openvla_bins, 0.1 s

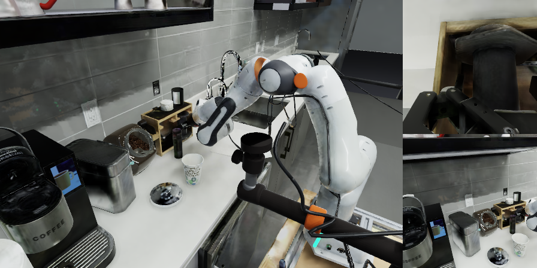R -101 -34 1268, -55 28 79, -70 36 -62, 80. Camera 851, 0 -87 -50

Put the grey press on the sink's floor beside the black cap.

128 128 128 128 128 128 233
